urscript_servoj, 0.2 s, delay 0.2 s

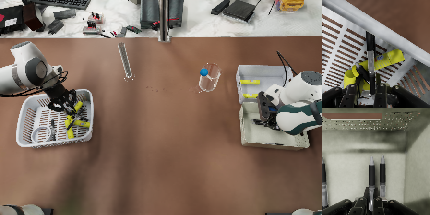R joints -12 14 17 -150 -14 162 -69, 424 -464 26, 0 0 -100, 100 -8 0, 9. L joints -8 21 3 -127 -20 132 -31, 472 444 50, -26 -22 -94, 67 -75 -1, 26. Camera 8 -1 937, 48 2 -88, 2 -100 -2
servoj([-0.2138, 0.2432, 0.3041, -2.6135, -0.2357, 2.8358, -1.2016]) # right
rq_move(228) # right
servoj([-0.1419, 0.3695, 0.0485, -2.2228, -0.3405, 2.3089, -0.5432]) # left
rq_move(180) # left

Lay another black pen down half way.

servoj([-0.2101, 0.2410, 0.3011, -2.6117, -0.2378, 2.8332, -1.1982]) # right
rq_move(248) # right
servoj([-0.1417, 0.3740, 0.0452, -2.2302, -0.3473, 2.3261, -0.5369]) # left
rq_move(186) # left
